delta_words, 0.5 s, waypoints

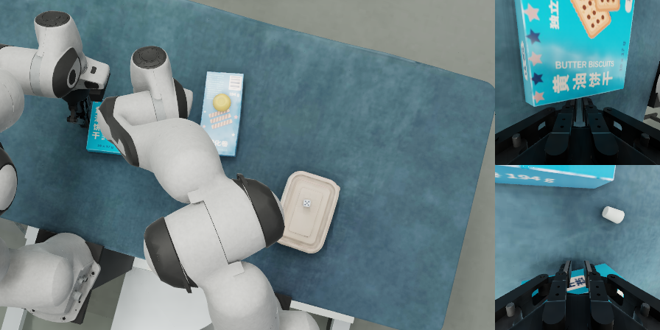R -240 1375 191, -10 93 -35, -11 -36 -93, 19. L -426 1358 224, -5 86 -51, -7 -51 -86, 8. Camera 1400, -1 100 8, 100 1 0

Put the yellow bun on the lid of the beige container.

R right 66 up 60 away 4 tipaway 4 ccw 2 tipleft 1 open 1 L left 29 up 71 away 1 cw 1 close 1
